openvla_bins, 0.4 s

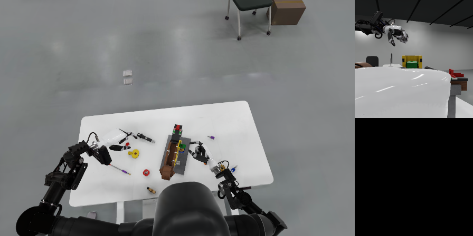R 66 152 1041, -93 -33 -16, 22 -85 48, 32, tips -58 132 185, -66 181 196, -55 135 143, -77 133 138, -98 136 136. L -216 123 963, 64 45 63, 58 -82 0, 46, tips 27 129 194, 33 190 203, 30 137 150, 52 135 148, 72 138 148. Camera 1229, -2 -50 -87

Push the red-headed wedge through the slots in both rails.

146 124 129 128 132 129 107 128 128 128 128 128 128 128 128 128 128 128 128 128 128 128 106 134 194 55 91 67 107 128 128 128 127 125 128 128 128 128 128 128 128 128 128 128
